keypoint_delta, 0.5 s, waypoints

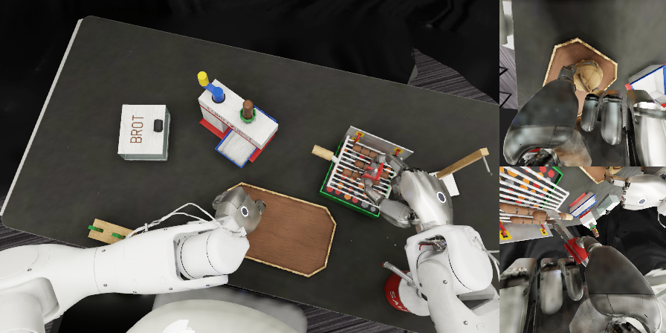R 231 763 192, -57 69 44, -45 18 -87, 14, tips -38 -90 196, -36 -112 198, -17 -80 100, 3 -81 93, 21 -87 83. L -26 927 133, -21 97 16, 58 0 81, 64, tips -43 67 201, -43 145 201, -12 80 100, 7 81 93, 26 87 83. Camera 972, 0 96 26, 100 0 0

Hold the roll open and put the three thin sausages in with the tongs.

R500500500494503487507497513i500500500 L478488527513510416564504488r500500500
